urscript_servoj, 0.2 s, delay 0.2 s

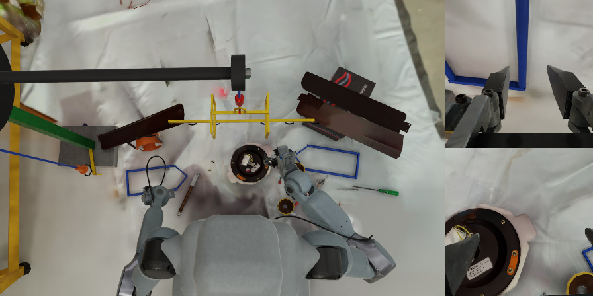R joints -76 49 1 118 55 -41 34, 376 -161 208, 56 17 -81, 25 -97 -3, 101. L joints 92 -64 -31 -95 86 23 64, 180 490 54, 6 48 -87, -98 -13 -13, 37. Camera 127 -7 1591, 19 7 -98, 1 -100 -6
servoj([-1.3195, 0.8611, 0.0089, 2.0675, 0.9685, -0.7098, 0.5872]) # right
rq_move(0) # right
servoj([1.6103, -1.1160, -0.5341, -1.6598, 1.5091, 0.4095, 1.1114]) # left
rq_move(162) # left

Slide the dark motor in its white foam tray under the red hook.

servoj([-1.2824, 0.7546, -0.1805, 2.0511, 0.9389, -0.6395, 0.5626]) # right
rq_move(163) # left
